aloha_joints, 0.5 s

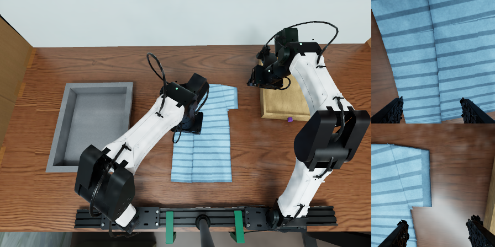R joints 2 124 110 -64 -14 4, 469 -207 125, 19 24 -95, -3 -97 -25, 44. L joints -34 105 85 -66 4 -24, 293 42 127, 2 -10 -99, -16 -98 10, 44. Camera 64 35 799, 35 3 -94, 1 -100 -3
[-0.591, 1.838, 1.489, -1.155, 0.074, -0.419, 0.50, 0.026, 2.165, 1.917, -1.117, -0.245, 0.071, 0.49]

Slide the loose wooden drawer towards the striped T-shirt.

[-0.685, 2.075, 1.771, -1.148, 0.075, -0.599, 0.50, -0.009, 2.294, 1.957, -1.042, -0.005, 0.029, 0.50]
